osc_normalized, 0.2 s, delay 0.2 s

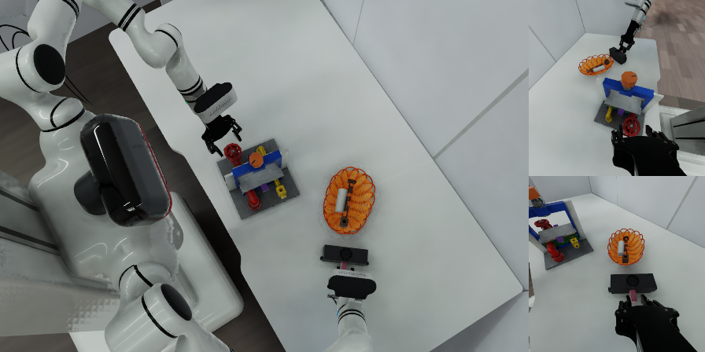R 365 -310 43, 34 46 -82, 80 -59 0, 27. L 268 107 113, 12 -49 -86, -98 -20 -2, 54. Camera 144 -314 1347, 13 24 -96, 87 -49 -1

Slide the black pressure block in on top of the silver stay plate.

[-0.001, 0.006, -0.003, 0.000, 0.000, 0.000, 0.12, 0.000, 0.000, 0.000, 0.000, 0.000, 0.000, -1.00]
